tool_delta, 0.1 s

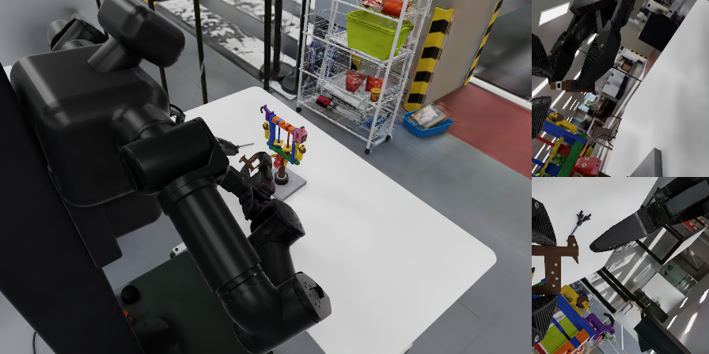R -28 733 845, -11 13 99, 71 -68 17, 49. L -84 723 872, 93 14 -35, 25 47 85, 20. Camera 924, 1 69 73, 100 -1 0

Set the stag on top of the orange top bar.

R500499500501500500458 L503499500500500499499
